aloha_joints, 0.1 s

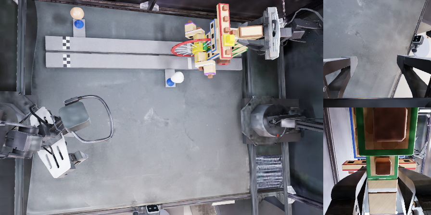R joints -85 -10 40 78 79 60, 260 -224 261, -3 96 -27, -100 -4 -2, 31. L joints -12 -48 44 0 58 -44, -54 237 248, -13 -57 -81, -82 -40 41, 62. Camera -4 197 870, 7 -27 -96, -2 -96 27
[-0.213, -0.841, 0.768, 0.000, 1.010, -0.777, 0.97, -1.487, -0.169, 0.700, 1.366, 1.385, 1.048, 0.48]

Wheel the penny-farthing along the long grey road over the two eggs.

[-0.213, -0.841, 0.768, 0.000, 1.010, -0.777, 0.98, -1.471, -0.164, 0.697, 1.375, 1.366, 1.052, 0.00]
